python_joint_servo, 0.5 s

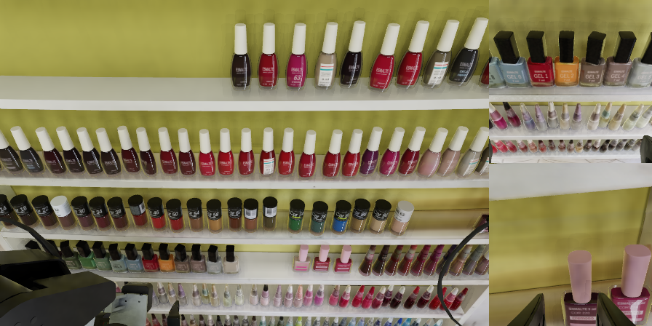R joints -33 113 41 65 -30 -2, 442 -438 72, 99 -5 -10, -6 -100 -3, 35. L joints -22 129 17 89 -20 -9, 357 170 -70, 93 0 -37, 0 -100 0, 97. Camera 66 -16 503, 77 3 -63, 2 -100 -1
right.servo_j([-0.582, 1.966, 0.712, 1.140, -0.522, -0.033])
right.gripper.move(0.035)
left.servo_j([-0.381, 2.251, 0.289, 1.552, -0.350, -0.150])
left.gripper.move(0.097)

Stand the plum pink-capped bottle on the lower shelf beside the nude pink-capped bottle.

right.servo_j([-0.595, 1.999, 0.758, 1.111, -0.546, -0.048])
right.gripper.move(0.036)
left.gripper.move(0.098)
